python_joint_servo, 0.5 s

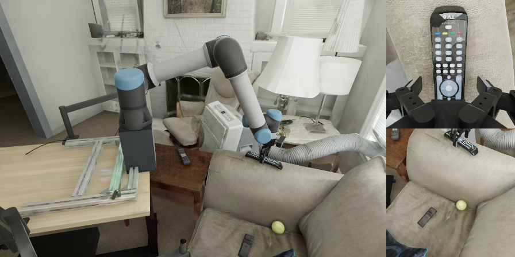R joints -192 -18 81 -151 -90 35, 690 -8 153, -2 0 -100, -73 -69 1, 85. Camera 98 -855 866, 17 86 -48, 98 -19 0
arm.servo_j([-3.347, -0.320, 1.413, -2.641, -1.570, 0.608])
arm.gripper.move(0.085)

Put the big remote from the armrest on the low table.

arm.servo_j([-3.348, -0.316, 1.407, -2.643, -1.570, 0.607])
arm.gripper.move(0.018)
